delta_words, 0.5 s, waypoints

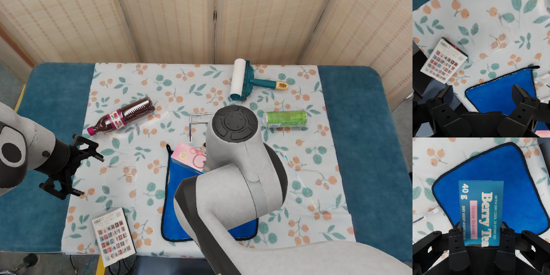R 37 674 182, -1 100 3, -46 2 -89, 42. L -298 633 169, 30 95 -8, 42 -5 91, 85. Camera 853, -1 92 39, 100 1 0

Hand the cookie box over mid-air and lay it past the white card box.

R left 99 up 6 away 18 tipnear 1 ccw 17 tipright 1 close 40 L right 80 up 28 away 56 tipnear 5 ccw 16 tipright 6 open 1
